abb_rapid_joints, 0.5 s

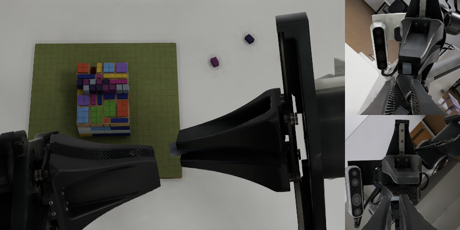R joints 34 58 -33 85 50 26, 119 -26 312, 2 96 -26, -68 -18 -71, 7. L joints -46 64 -13 43 -58 -71, 110 16 295, 15 -99 5, -70 -7 71, 14. Camera -22 14 680, 41 -6 -91, -4 -100 4
T_ROB_R: MoveAbsJ [34.0,57.9,-32.9,85.1,50.0,26.5], vmax, fine, tool0;
T_ROB_R: g_MoveTo 6.6;
T_ROB_L: MoveAbsJ [-45.5,64.1,-13.3,43.1,-58.0,-71.3], vmax, fine, tool0;
T_ROB_L: g_MoveTo 14.4;

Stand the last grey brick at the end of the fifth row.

T_ROB_R: MoveAbsJ [34.3,57.4,-31.9,86.6,48.8,26.2], vmax, fine, tool0;
T_ROB_R: g_MoveTo 1.1;
T_ROB_L: MoveAbsJ [-46.3,63.9,-14.7,42.2,-57.2,-71.0], vmax, fine, tool0;
T_ROB_L: g_MoveTo 13.7;
